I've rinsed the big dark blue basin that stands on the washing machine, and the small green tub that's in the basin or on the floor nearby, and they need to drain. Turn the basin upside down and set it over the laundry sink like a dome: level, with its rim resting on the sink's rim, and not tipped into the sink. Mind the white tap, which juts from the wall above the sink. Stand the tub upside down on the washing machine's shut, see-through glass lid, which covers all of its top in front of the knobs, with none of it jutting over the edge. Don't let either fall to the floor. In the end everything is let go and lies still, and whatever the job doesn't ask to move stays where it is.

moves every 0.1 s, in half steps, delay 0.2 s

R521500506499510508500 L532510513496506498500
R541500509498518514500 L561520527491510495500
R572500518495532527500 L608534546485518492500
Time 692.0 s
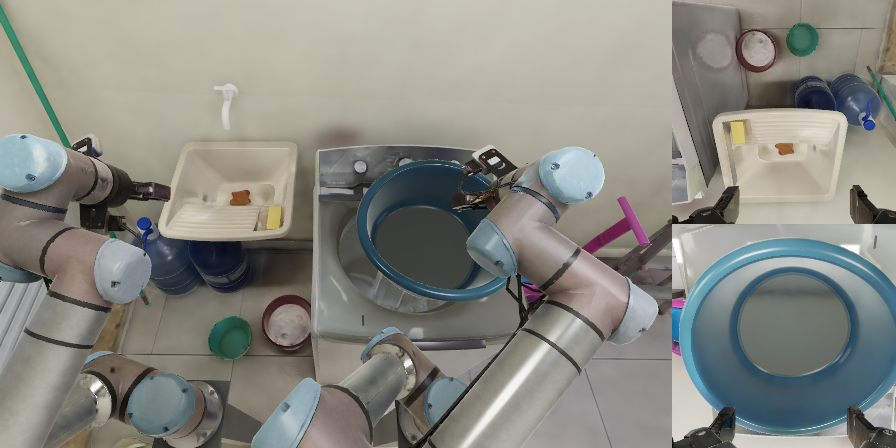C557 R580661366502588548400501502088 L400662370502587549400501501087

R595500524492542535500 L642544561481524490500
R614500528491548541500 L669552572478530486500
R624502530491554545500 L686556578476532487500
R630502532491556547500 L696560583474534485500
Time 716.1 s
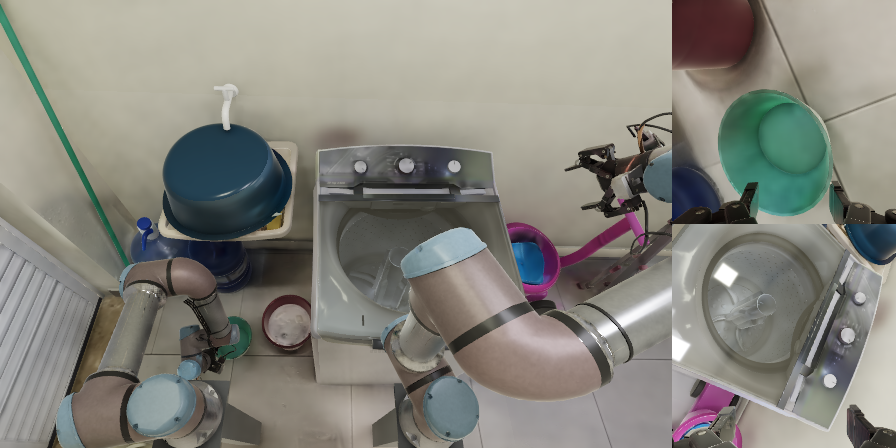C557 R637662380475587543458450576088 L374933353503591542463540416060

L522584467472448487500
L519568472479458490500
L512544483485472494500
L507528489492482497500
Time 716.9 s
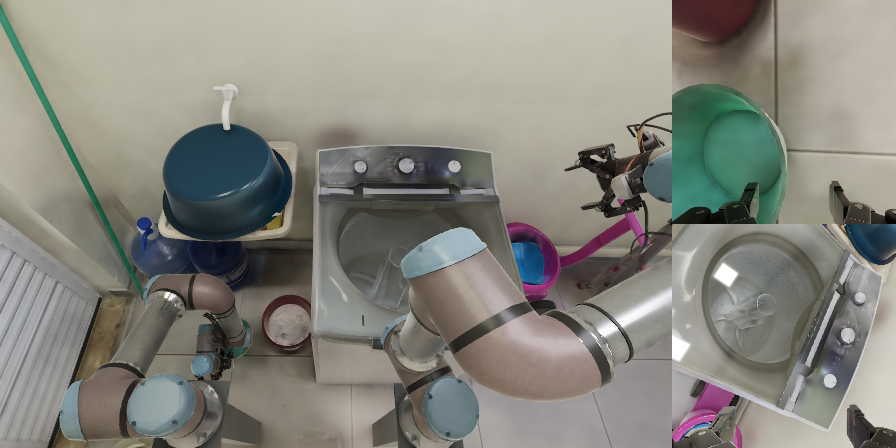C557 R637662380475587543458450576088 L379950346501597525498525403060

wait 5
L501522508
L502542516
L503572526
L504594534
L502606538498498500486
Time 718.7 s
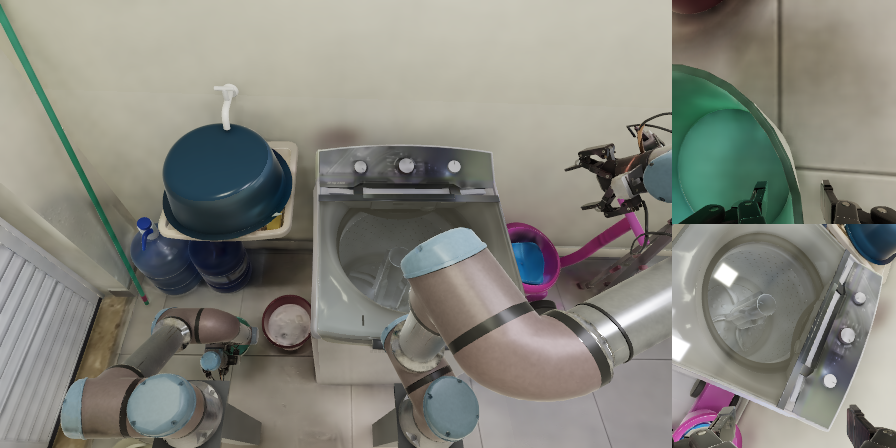C557 R637662380475587543458450576088 L380973354500597525499525403042

L500496498500500500477
L500494498500500500491
L500494500500500500492
L500496502500500500492
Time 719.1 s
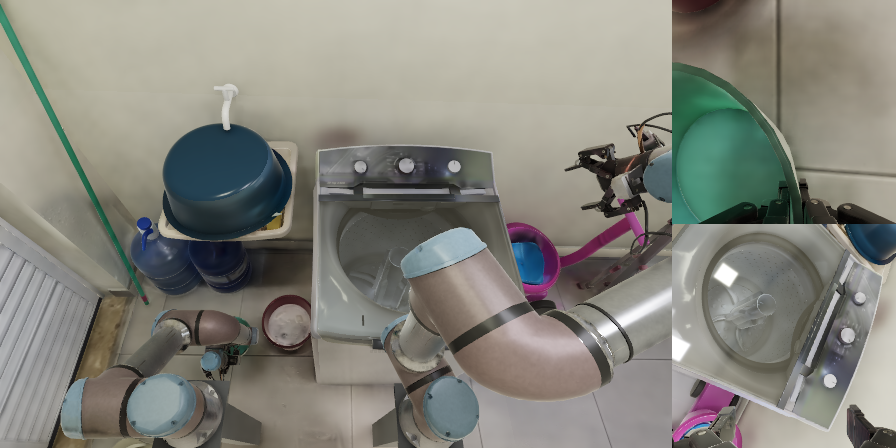C557 R637662380475587543458450576088 L380973354500597525499525403009

L500496502
hold
hold
hold
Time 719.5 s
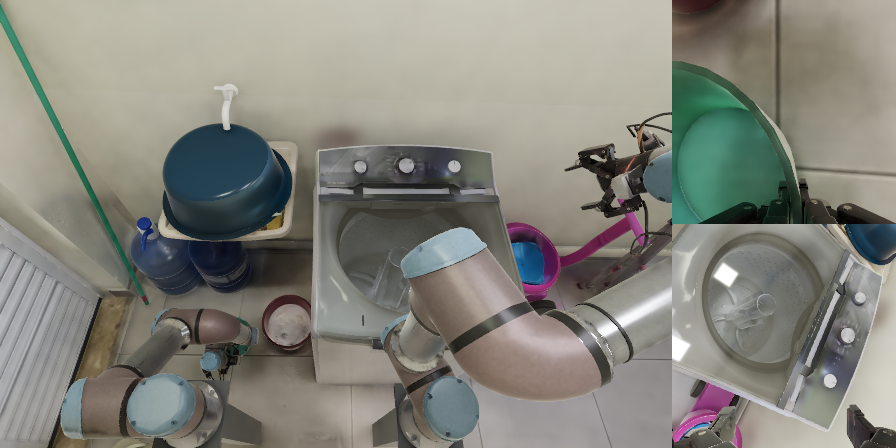C557 R637662380475587543458450576088 L380973354500597524499524403009

hold
hold
hold
hold
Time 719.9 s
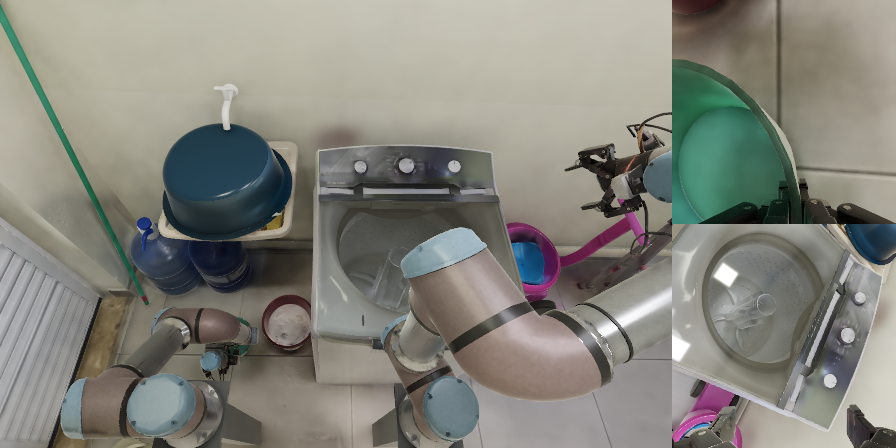C557 R637662380475587543458450576088 L380972354500597524499524403009

L499474494
L500448486
L499408476
L498378468
L492346463504502498492
L485324457508504497492
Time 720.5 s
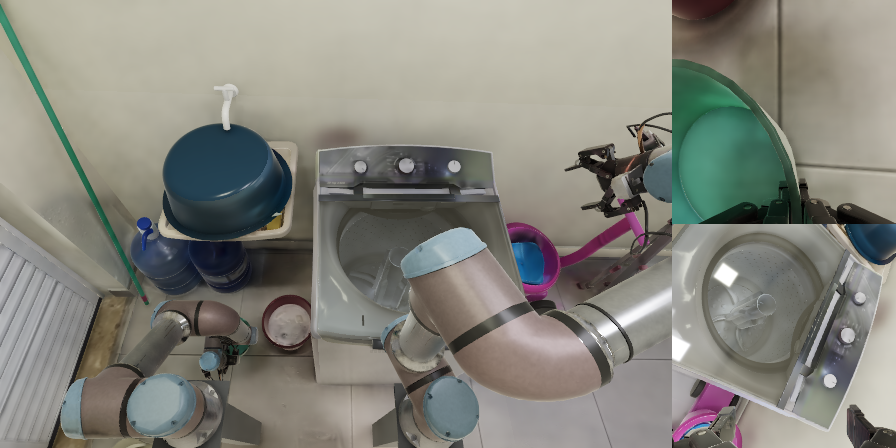C557 R637662380475587543458450576088 L380966352500597524499524403009

L475302455514506496492
L466284451518508496492
L460270450522510498492
L458262446526512497492
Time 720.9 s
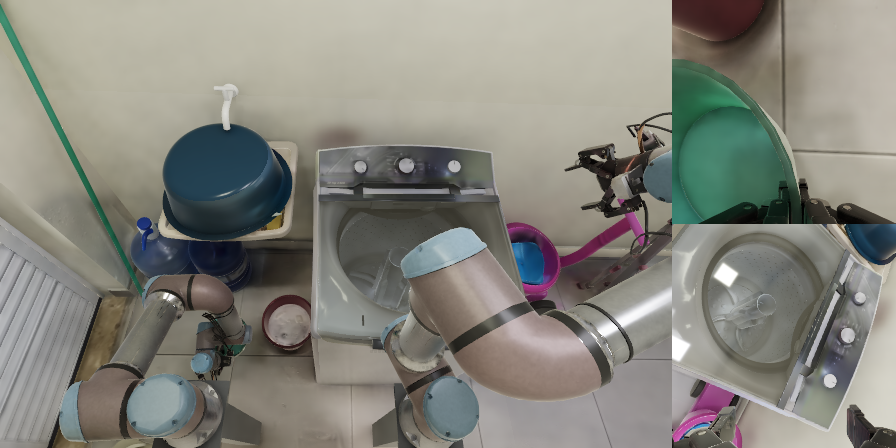C557 R637662380475587543458450576088 L378944348502596528497528404009

L460256448528512501492
L464254448530514503492
L468252451531514505492
L471250455533514506492
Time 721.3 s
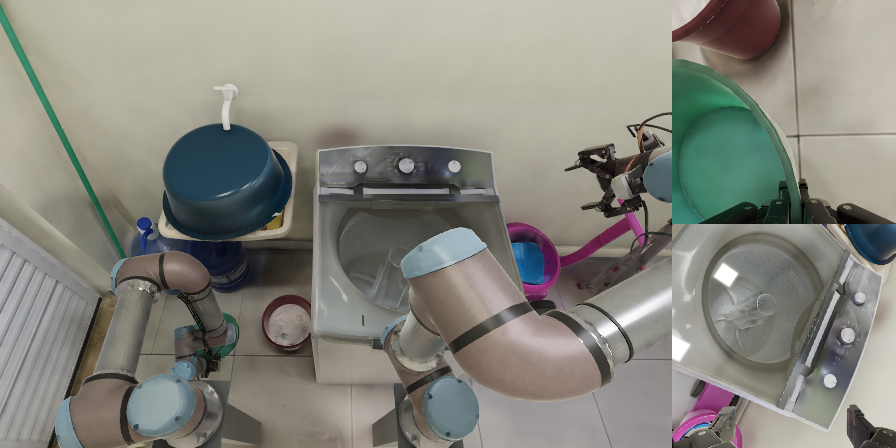C557 R637662380475587543458450576088 L373920343504593537494537407009

L474248463535514508492
L477248470535516510492
L477248478538516514492
L478246486540518516492
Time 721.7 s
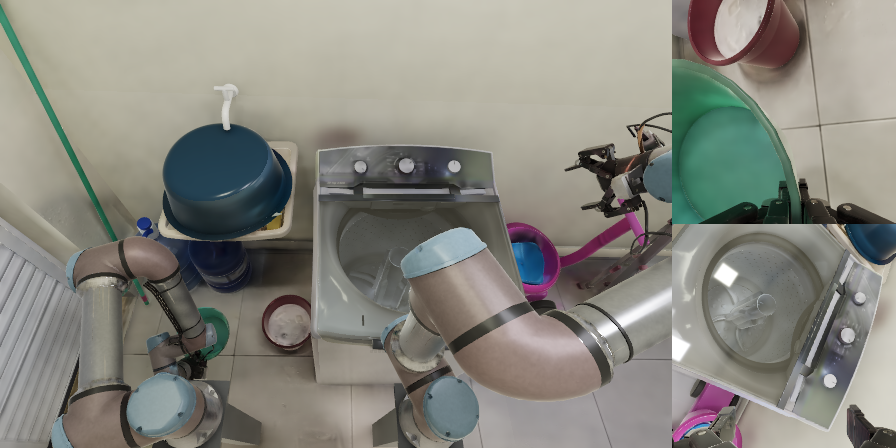C557 R637662380475587543458450576088 L369890338505587549487549414009

L477246494542518519492
L476246501545520521492
L475246511547522525492
L474248517548524529492
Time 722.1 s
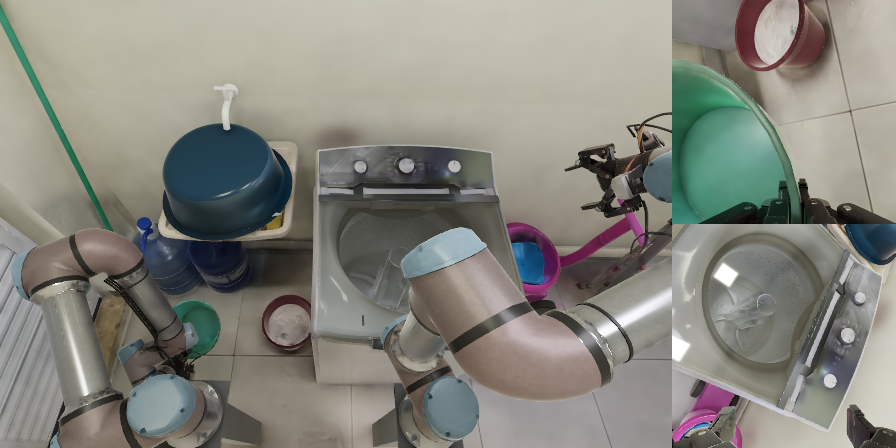C557 R637662380475587543458450576088 L366856336504577564477563426009

L475248525550524533492
L473248531550526537492
L476250537553528540492
L476250541553530544492
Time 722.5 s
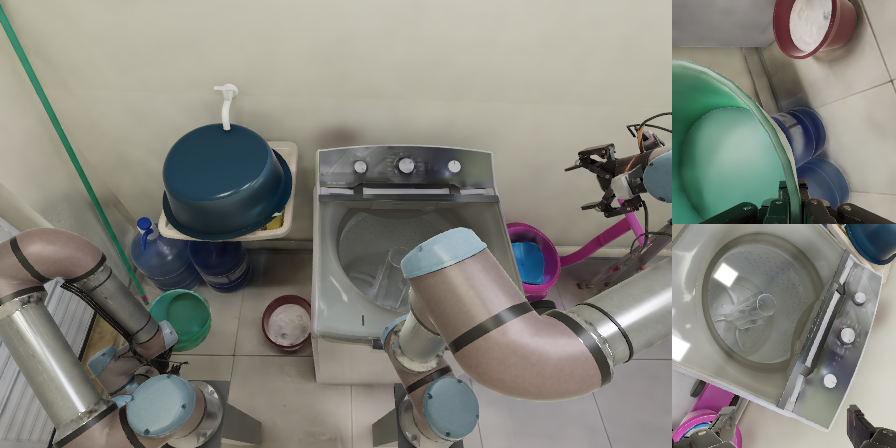C557 R637662380475587543458450576088 L363825339502563578462573443009

L485250544556532548492
L491250545556534550492
L507252547556538550492
L521252548554540552492
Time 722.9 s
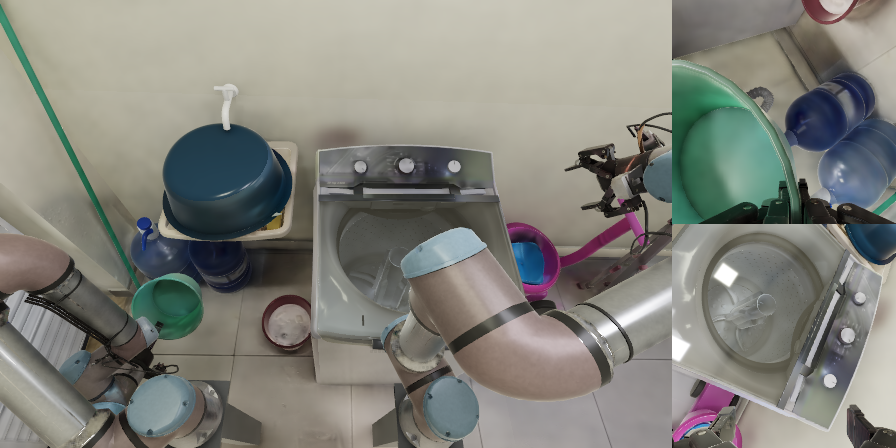C557 R637662380475587543458450576088 L360795345503544590442574466009

L544258547554544550492
L562262547554546550492
L586270547554548548492
L608278546552552549492
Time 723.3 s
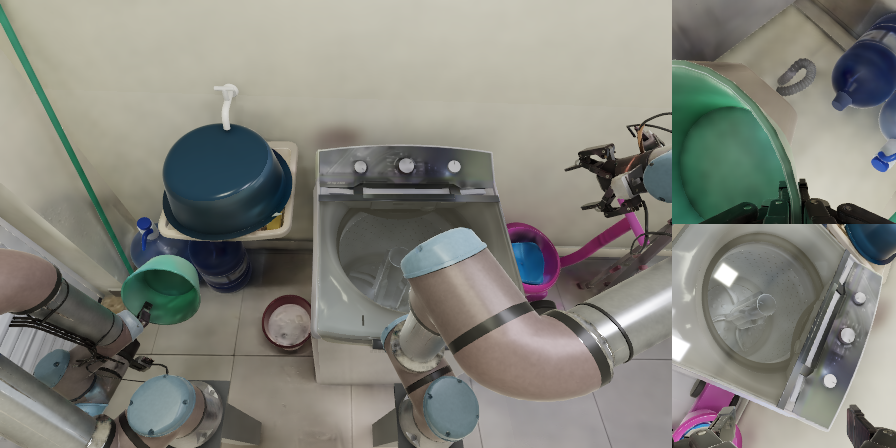C557 R637662380475587543458450576088 L363765351512524596424565494009

L630294546552554549492
L646306544552556549492
L660324542553558546492
L668338542555558546492
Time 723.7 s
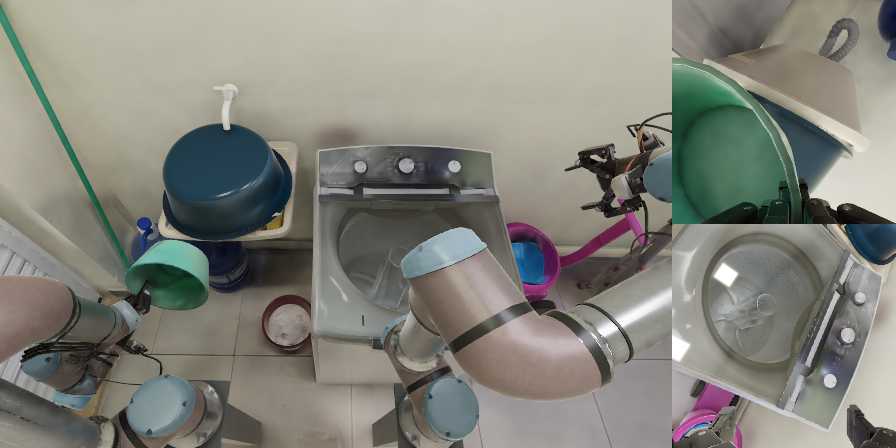C557 R637662380475587543458450576088 L376739358530507595415546524008

L676356543557558546492
L678368542559556546492
L680382542561552545492
L680392544565550545492
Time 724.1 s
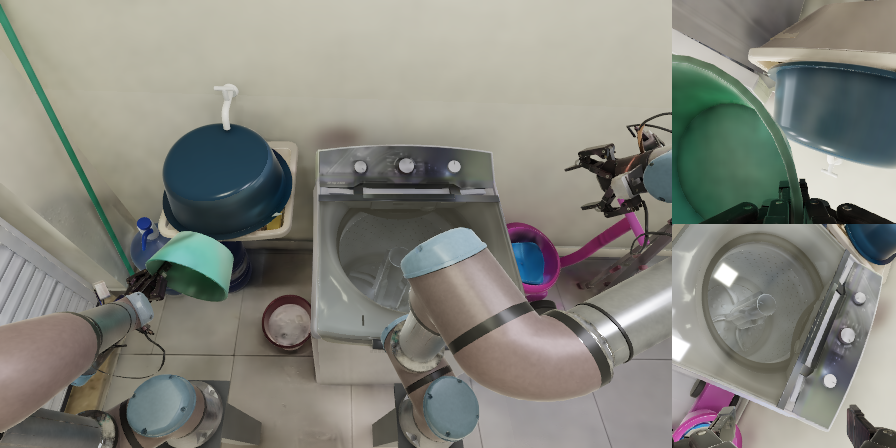C557 R637662380475587543458450576088 L396720363552494585417520552008

L682404546569544543492
L684412548571542542492
L688420547575536540492
L692426547579532537492
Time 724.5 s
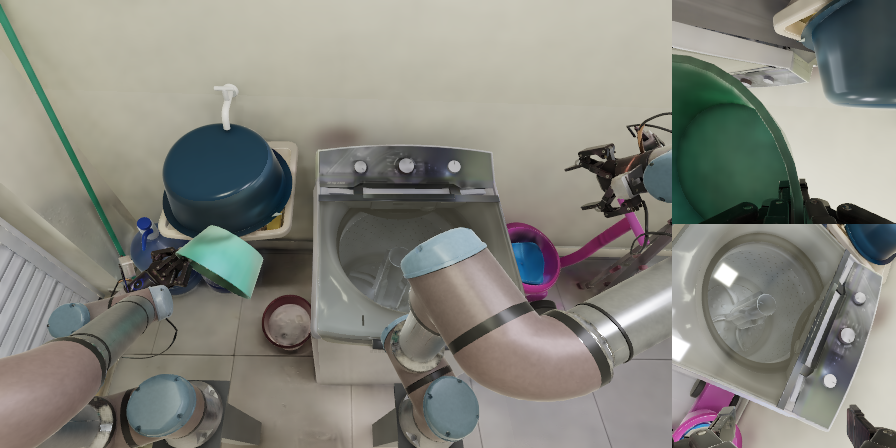C557 R637662380475587543458450576088 L415709368569486571427493568008

L698434544582528533492
L706440541584526529492
L715448532585522527492
L722454525587520522492
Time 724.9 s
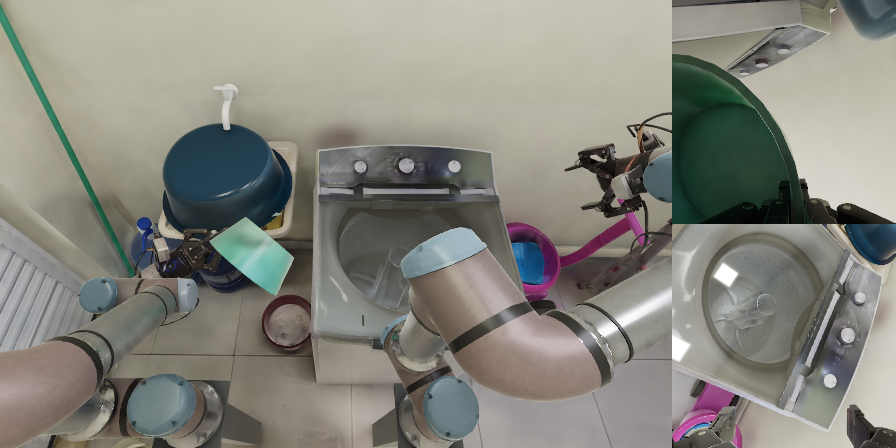C557 R637662380475587543458450576088 L441699374582477552443455569008

L733460512589516518492
L738466504588514516492
L744472487588510510492
L747478474585508509492
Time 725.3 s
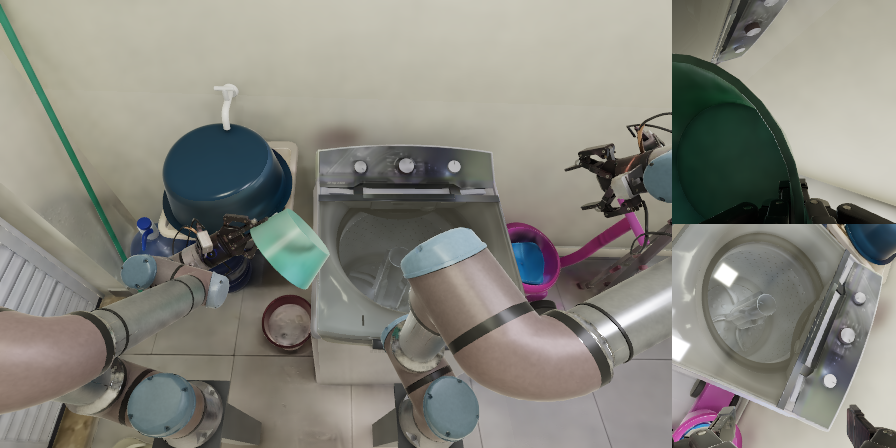C557 R637662380475587543458450576088 L467693377588469535454428552008

L747486456583506503492
L745490442583504501492
L732496430576502498492
L719498423570500496492
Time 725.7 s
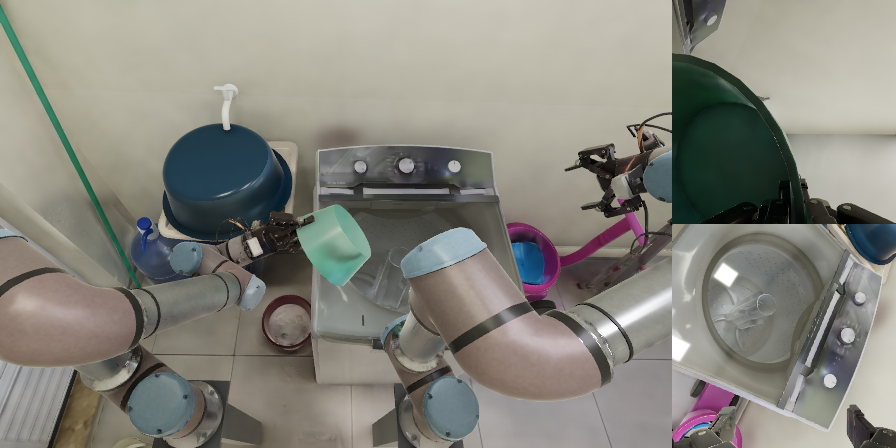C557 R637662380475587543458450576088 L493691375590463521458414528008

L679502428558498494492
L646502437546498495492
L598502455532498496492
L559502473518500498492
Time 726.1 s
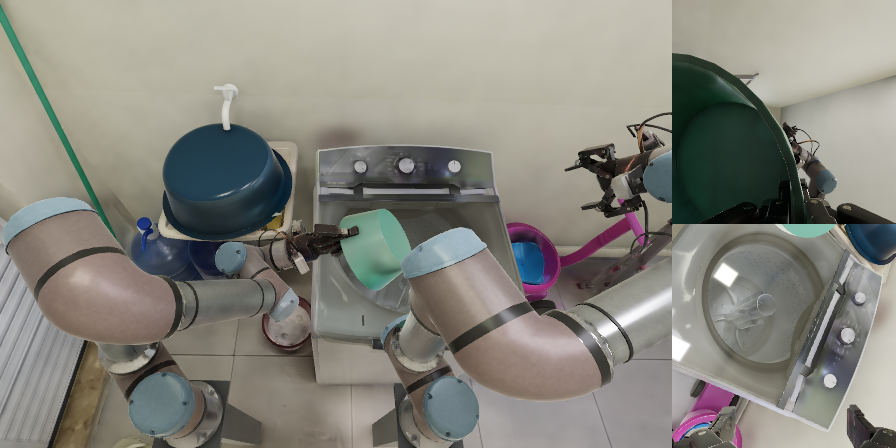C557 R637662380475587543458450576088 L519690366590457508457410502008

L533502486510500499492
L515502494
L508500499
L504500500
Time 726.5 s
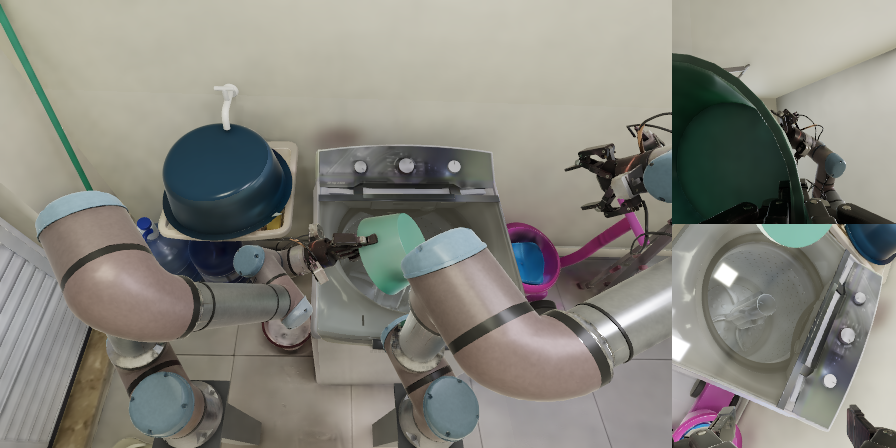C557 R637662380475587543458450576088 L528691362590456504456410493008

hold
hold
hold
hold
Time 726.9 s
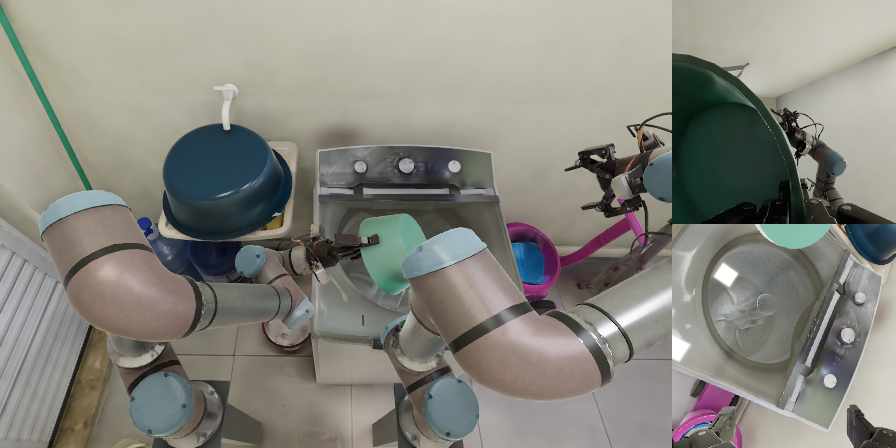C557 R637662380475587543458450576088 L529691362589455504456411492008

hold
L498522502
L498544502
L498564504
L496578504
L494578503500500498492
L494574503
L492564501
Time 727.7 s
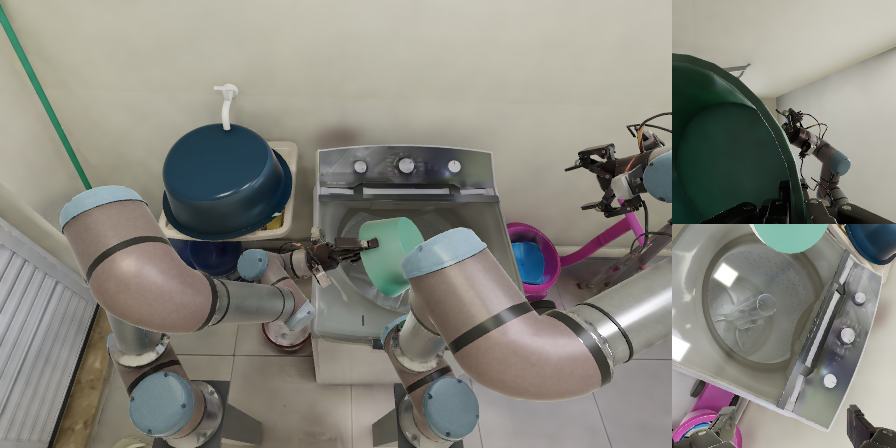C557 R637662380475587543458450576088 L529697362589455504456411492008

L492556501
L488548501500500502514
L486544502499500506507
L478544500498500514513
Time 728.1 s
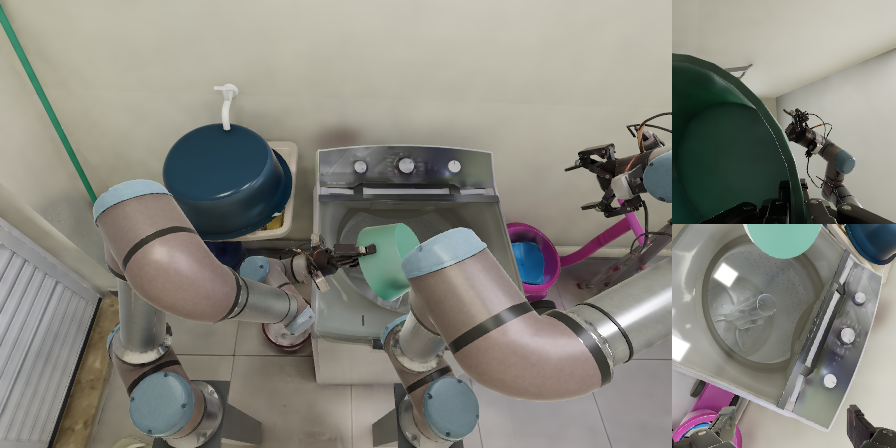C557 R637662380475587543458450576088 L529705363589454504455411492008

L472546499498498522513
L464550498497498528517
L460548498497498530508
L455560497496498535520
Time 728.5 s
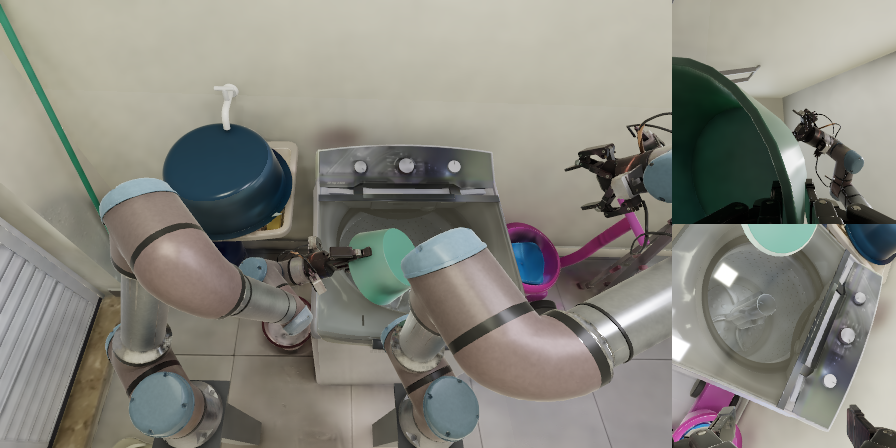C557 R637662380475587543458450576088 L527709363591458504459409492019

L455562497496498537515
L453564497496498539516
L453564495494498539511
L455566495494500539513
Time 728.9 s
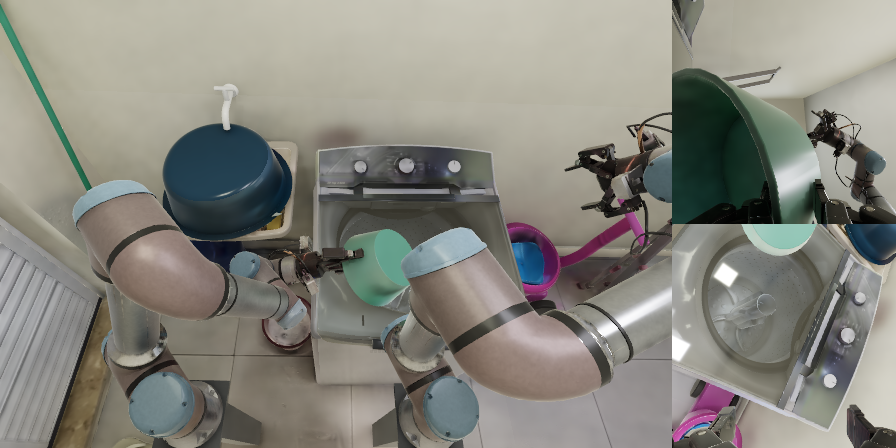C557 R637662380475587543458450576088 L522715363595470505471405492036

L455562497494498539510
L460558498497498541514
L460558498497498543511
L460560498497498545514
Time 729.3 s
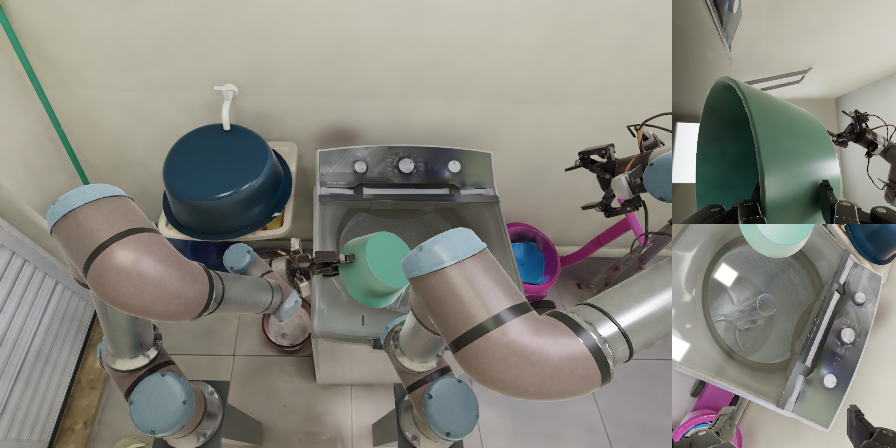C557 R637662380475587543458450576088 L517723363599486507487401494047

L462558498497498545511
L464556498495498547519
L466552498495498547517
L468546498495498549521
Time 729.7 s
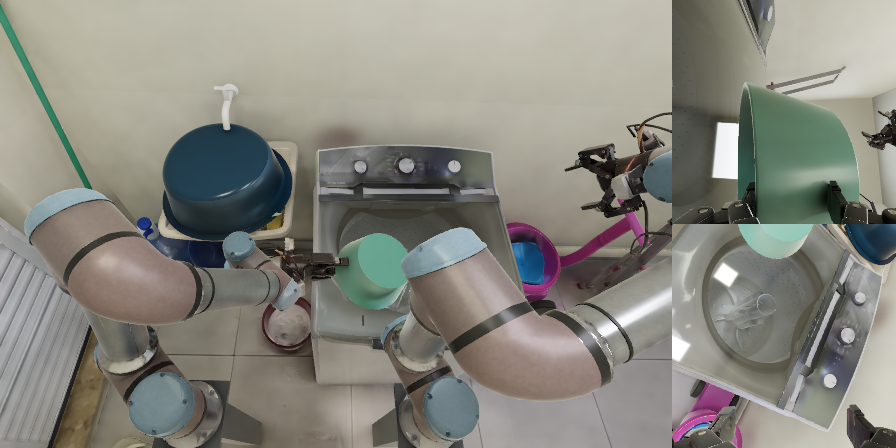C557 R637662380475587543458450576088 L512730363600504508505400495058

L470540497495498549517
L472532497497498549520
L474524499497498547514
L475512497497500543511
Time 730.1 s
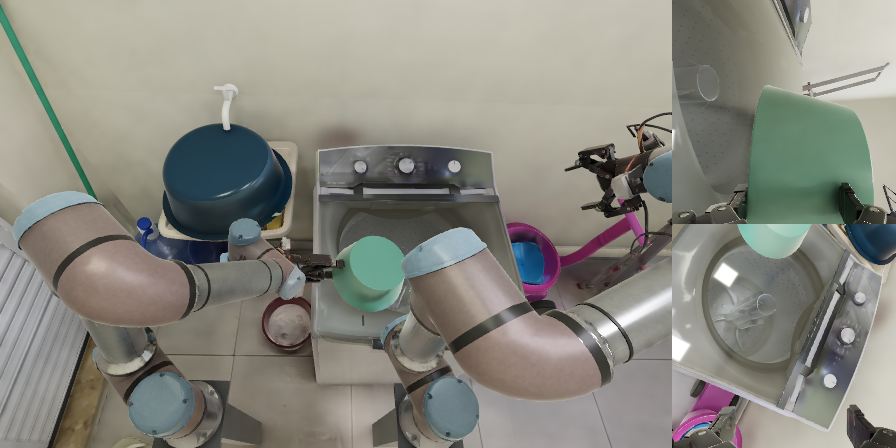C557 R637662380475587543458450576088 L509736363597524509525403497075

L475502497496500539508
L465486496497500530505
L457472493499500524500
L445452492500500516500
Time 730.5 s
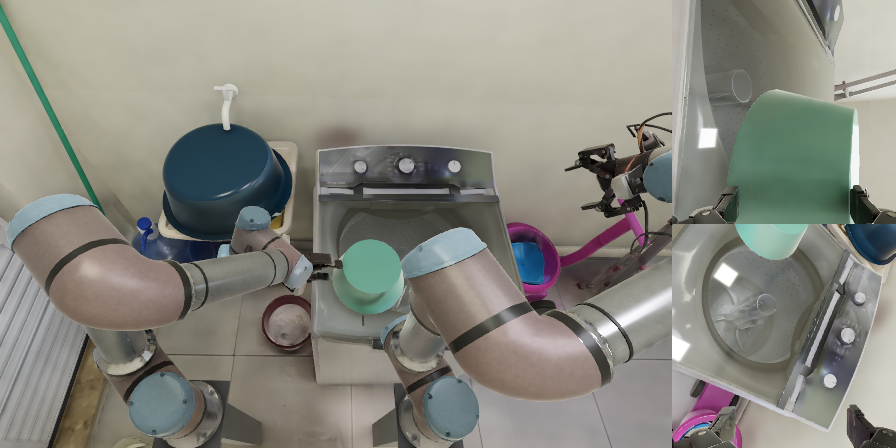C557 R637662380475587543458450576088 L506738363591542509542409498088

L435436491499500510500
L431424492499500506500
L429416492
L439424493
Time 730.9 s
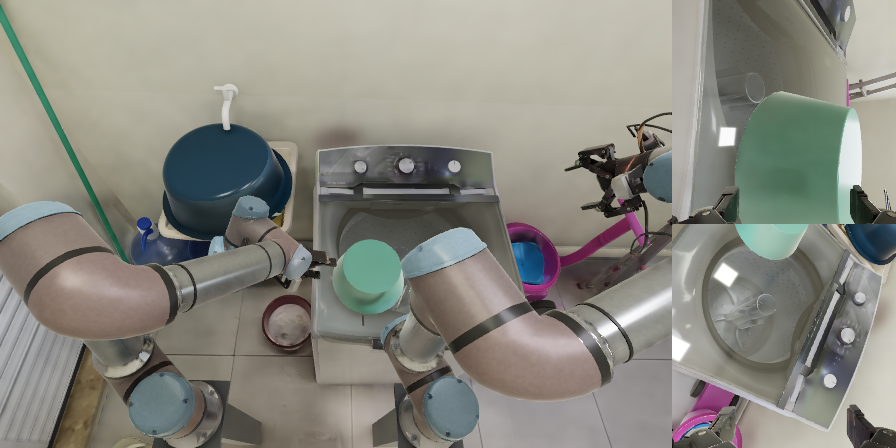C557 R637662380475587543458450576088 L500734362587549509549413499088

L447436494
L463454494
L477472496
L488484497
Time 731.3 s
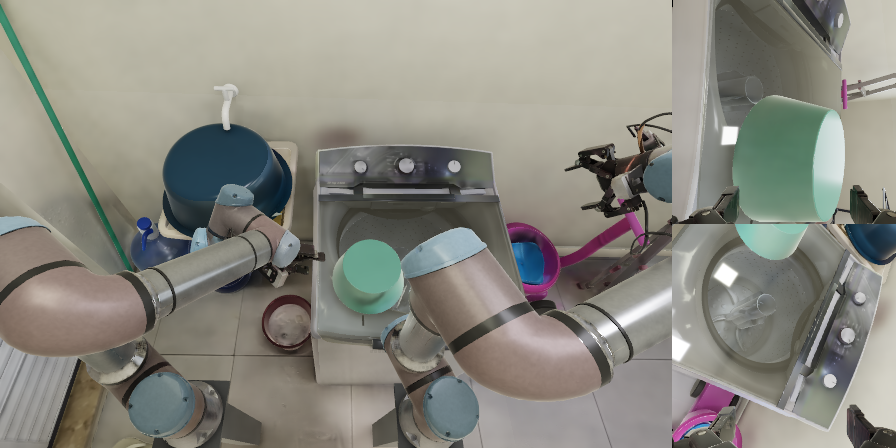C557 R637662380475587543458450576088 L492725361586550508550413499088

L494492499
L496494498
L498496498
hold
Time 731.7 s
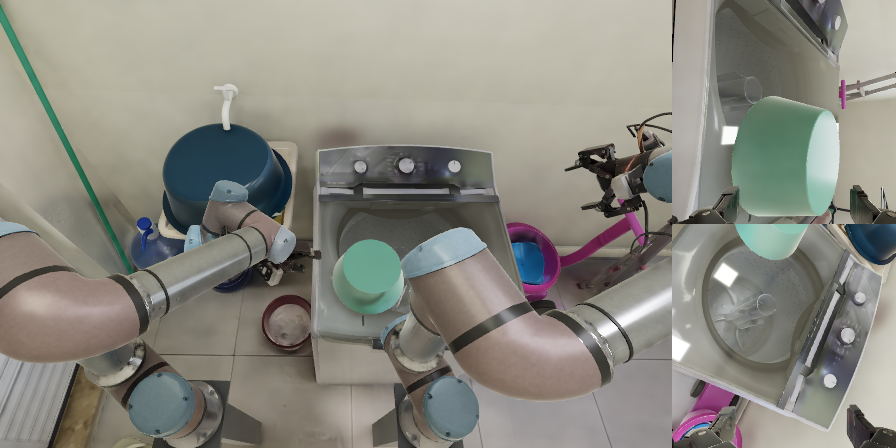C557 R637662380475587543458450576088 L490722361586550508550413499088

hold
hold
hold
hold
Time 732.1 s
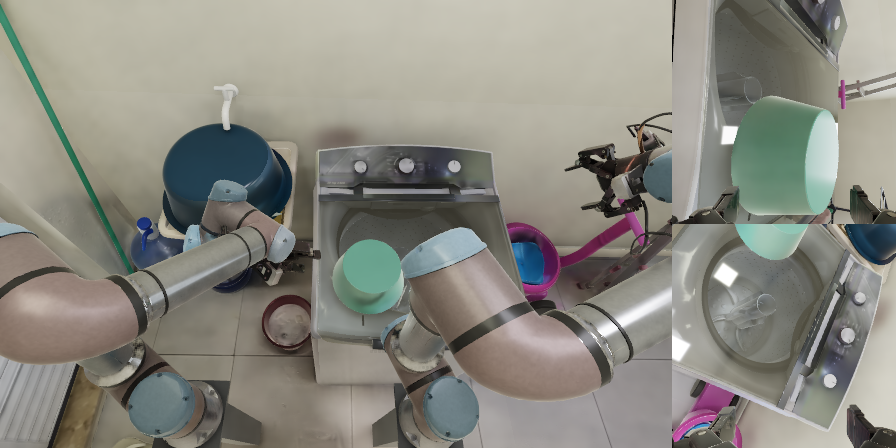C557 R637662380475587543458450576088 L490722361586550508550413499088

hold
hold
hold
hold
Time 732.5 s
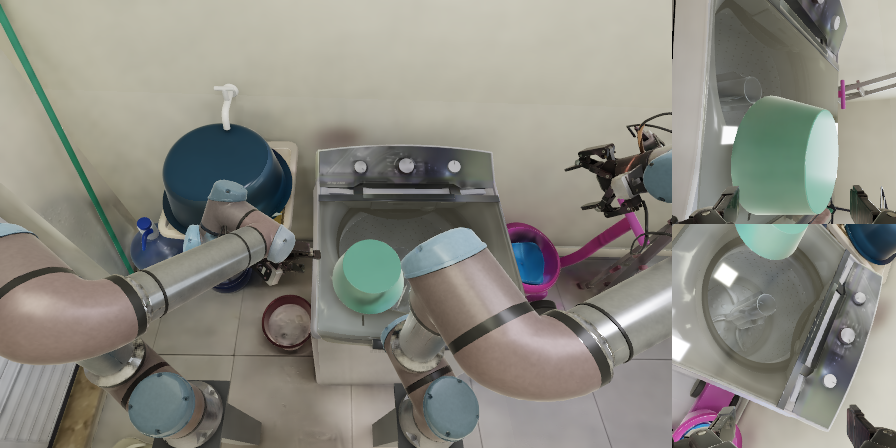C557 R637662380475587543458450576088 L490722361586550508550413499088

hold
hold
hold
hold
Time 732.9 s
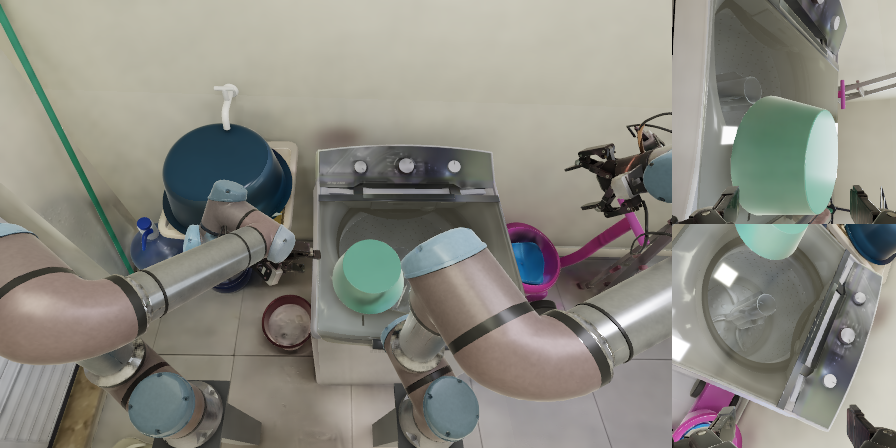C557 R637662380475587543458450576088 L490722361586550508550413499088

hold
hold
hold
hold
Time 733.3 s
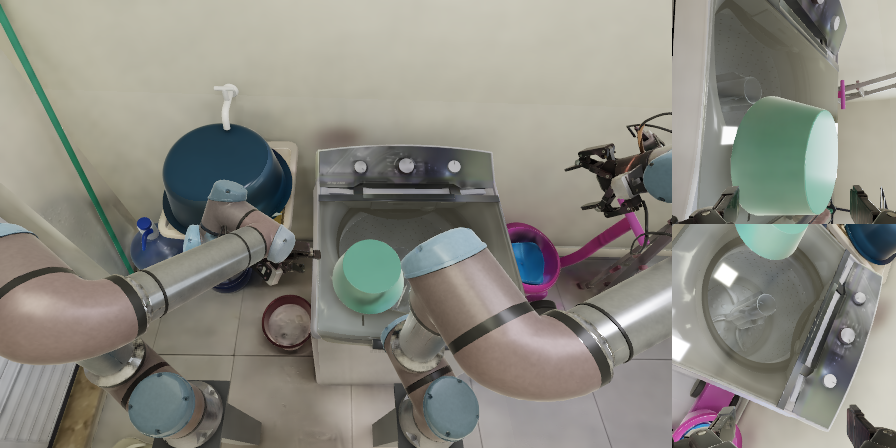C557 R637662380475587543458450576088 L490722361586550508550413499088

done
